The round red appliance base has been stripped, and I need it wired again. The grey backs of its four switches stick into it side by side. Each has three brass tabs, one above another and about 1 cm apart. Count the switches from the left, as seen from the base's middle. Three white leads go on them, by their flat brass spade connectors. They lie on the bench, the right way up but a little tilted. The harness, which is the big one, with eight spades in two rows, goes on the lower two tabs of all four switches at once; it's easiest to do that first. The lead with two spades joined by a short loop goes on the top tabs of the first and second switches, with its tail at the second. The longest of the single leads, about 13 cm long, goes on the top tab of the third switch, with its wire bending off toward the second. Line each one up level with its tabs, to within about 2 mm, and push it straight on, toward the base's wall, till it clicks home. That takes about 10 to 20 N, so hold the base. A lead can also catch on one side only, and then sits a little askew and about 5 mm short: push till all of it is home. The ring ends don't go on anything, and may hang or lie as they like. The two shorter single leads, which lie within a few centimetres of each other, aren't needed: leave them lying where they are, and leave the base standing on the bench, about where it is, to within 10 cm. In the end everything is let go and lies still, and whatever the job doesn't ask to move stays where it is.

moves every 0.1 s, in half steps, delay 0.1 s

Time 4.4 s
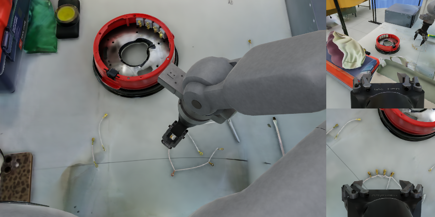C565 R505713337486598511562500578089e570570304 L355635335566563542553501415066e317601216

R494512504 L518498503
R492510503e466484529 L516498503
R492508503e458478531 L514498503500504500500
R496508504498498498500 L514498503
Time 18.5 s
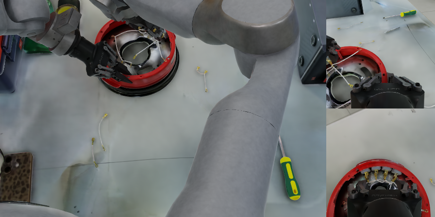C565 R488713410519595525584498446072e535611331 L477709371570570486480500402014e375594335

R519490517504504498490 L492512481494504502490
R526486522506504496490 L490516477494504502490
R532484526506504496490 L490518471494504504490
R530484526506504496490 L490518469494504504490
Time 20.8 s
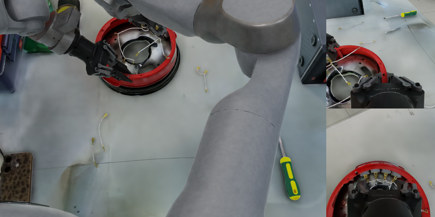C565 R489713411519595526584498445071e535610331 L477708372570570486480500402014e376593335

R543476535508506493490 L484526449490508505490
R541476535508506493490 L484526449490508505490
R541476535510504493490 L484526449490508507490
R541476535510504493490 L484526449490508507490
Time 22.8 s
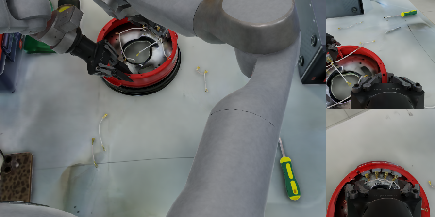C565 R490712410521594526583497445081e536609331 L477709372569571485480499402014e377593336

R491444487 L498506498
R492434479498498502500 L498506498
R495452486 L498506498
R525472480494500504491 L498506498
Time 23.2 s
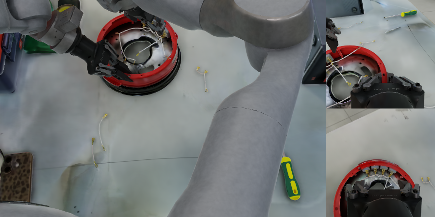C565 R488701407519595525584497446080e542605330 L477709372569571485480499402014e377593336

R552486466490500507491 L498506498
R562486469490500507493 L498506498
R558492468491500509489 L498506498
R560496465489500509490 L498506498
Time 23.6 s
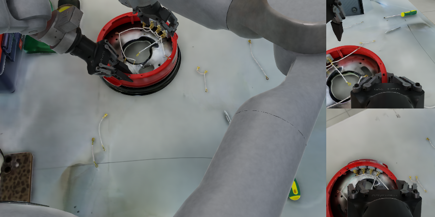C565 R500699400514597518584498446068e552603325 L477709372569571485480499402014e377593336

R564498467489500509493 L498506498
R562506469489500509487 L498506498
R562514469489500509489 L498506498
R560520469487500509492 L498506498
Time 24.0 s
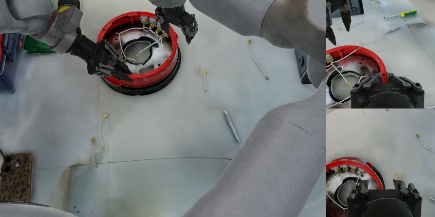C565 R511700395509599511585498447055e560604319 L477709372569571485480499402014e377593336

R544540473487500511488 L498506498
R531558482489502511490 L498506498
R527562484488502507493 L498506498
R517538491492502505500 L498506498
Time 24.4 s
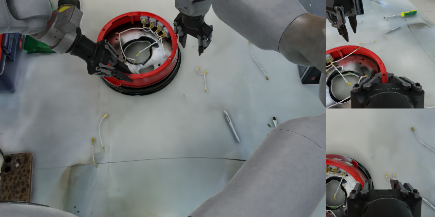C565 R518709390503600503585499448044e564609315 L477709372569571485480499402014e377593336

R516528495 L498506498
R514526493 L498506498
R521530488498500500500 L498506498
R519526491e502492500 L498506498
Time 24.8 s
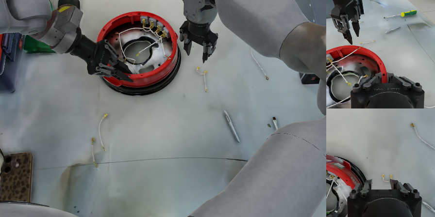C565 R520715389501600501585500447044e564612314 L477709372569571485480499402014e377593336

R515520493e502488502 L498506498
R516512495498500500500 L498506498
R510510497 L498506498
R510510497 L498506498
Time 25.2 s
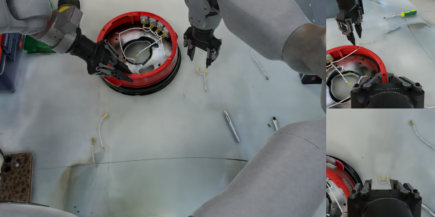C565 R522717388501600501585500448044e565611314 L477709372569571485480499402014e377593336

R510512495 L498506498
R512514495 L498506498
R510512495 L498506498
R508508495 L498506498
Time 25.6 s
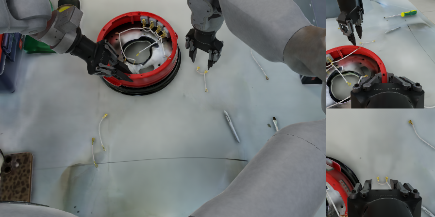C565 R523719387501600500585500448044e565611313 L477709372569571485480499402014e377593336

R504504498 L498506498
R504502498e498492504 L498506498
R504502498e498492504 L498506498
L498506498
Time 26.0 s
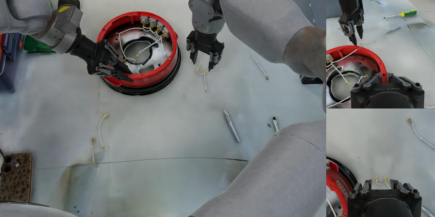C565 R524720387501600500585499448044e565611313 L477709372569571485480499402014e377593336

L498506498
L498506498
L498506498
R500508500498502502500 L498506498
R498512498 L498506498
R498514498 L498506498
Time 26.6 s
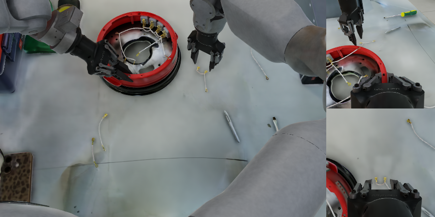C565 R524721387500600500584500446044e565611314 L477709372569571485480499402014e377593336

R494514496 L498506498
R496512498 L498506498
R498512498 L498506498
R498512500 L498506498
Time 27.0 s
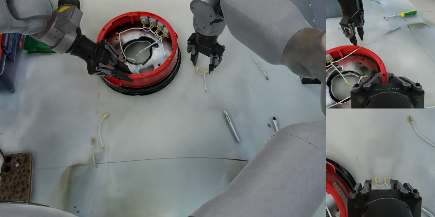C565 R524722387500600500585500447044e565612314 L477709372569571485480499402014e377593336

R498510498 L498506498
R498506498500500500460e496492504 L498506498
R498502498500500500460e496492504 L498506498
R498502498500500498468 L498506498
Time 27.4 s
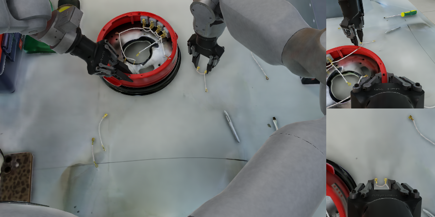C565 R524724387500600500584500446030e564612314 L477709372569571485480499402014e377593336

R496502498500500500471 L498506498
R496502498500498500471 L498506498
R496502498500498500471 L498506498
L498506498
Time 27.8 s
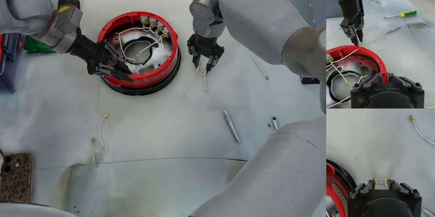C565 R524724387500600500584500446030e565611314 L477709372569571485480499402014e377593336

L498506498
L498506498
L498506498
L498506498
L498506498
L498506498
L498506498
R498480498 L498506498
R498458498502498500490 L498506498
R500424506508494499490 L498506498
R503402508514492497490 L498506498
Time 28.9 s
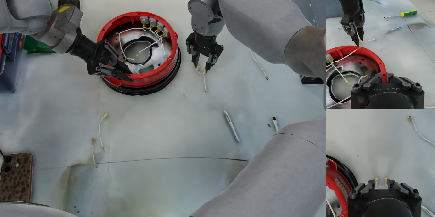C565 R523714386501600502586500449030e567608312 L477709372569571485480499402014e377593336

R489394517518490495490 L498506498
R475396520518488495490 L498506498
R454428532516488497490e491456513 L498506498
R445458540514490497490e474468528 L498506498
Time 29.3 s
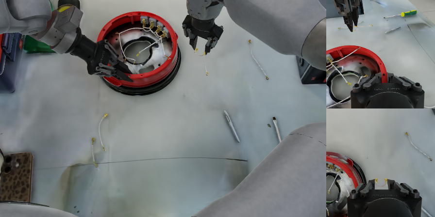C565 R517698391504599513590503456030e568601312 L477709372569571485480499402014e377593336

R447478538512490495490 L498506498
R445488540510492495490 L498506498
R443496542510492497490 L498506498
R441500543510492497490 L498506498
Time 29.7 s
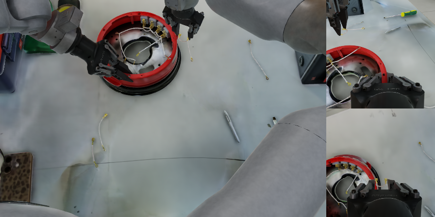C565 R507696398505598520592503461030e562599317 L477709372569571485480499402014e377593336

R443502542510494497490 L498506498
R441502545510494497490 L498506498
R443502542508494497490 L498506498
R445506542508494497490 L498506498
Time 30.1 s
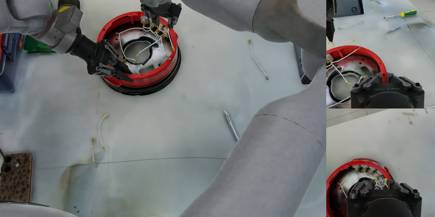C565 R494697407506596527594503467030e552600324 L477709372569571485480499402014e377593336

R451510540510496497490 L498506498
R458512531508496497490 L498506498
R473510520 L498506498
R487514515 L498506498
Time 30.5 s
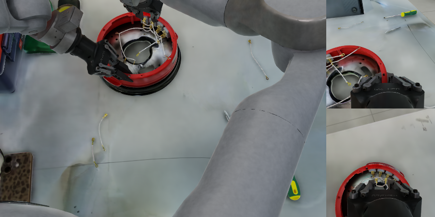C565 R486699412506595531595503470030e545602328 L477709372569571485480499402014e377593336

R495520512502500500490 L498506498
R497524510 L498506498
R497520508 L498506498
R498510506 L498506498
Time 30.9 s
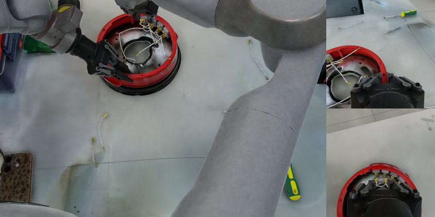C565 R485703413506595531595504470030e543604329 L477709372569571485480499402014e377593336

R502508504 L498506498
R502508504 L498506498
R502510504 L498506498
R502510504 L498506498
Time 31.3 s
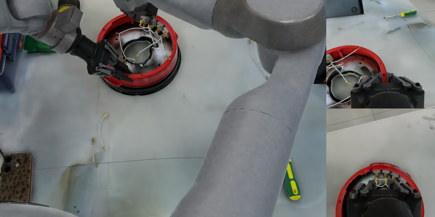C565 R485705413506595531595504470030e542605329 L477709372569571485480499402014e377593336

R502512504 L498506498
R502508502 L498506498
R502502502 L498506498
R502498504 L498506498
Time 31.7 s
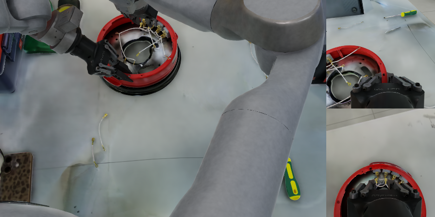C565 R485707413506595531595503470030e542606330 L477709372569571485480499402014e377593336

R502498504 L498506498
R502498504 L498506498
L498506498
L498506498
L498506498
L498506498
R502502504502500500490 L498506498
R502504506 L498506498
R502504504 L498506498
R504504502 L498506498
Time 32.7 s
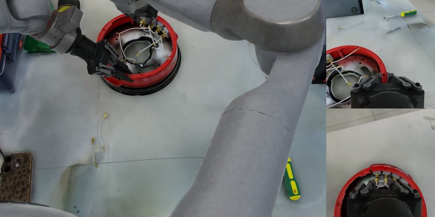C565 R486707415506594532595504470030e542606330 L477709372569571485480499402014e377593336

R502502502 L498506498
R500502502 L498506498
R502500504502500498490e494488504 L498506494
R504498506e494488504 L497508492
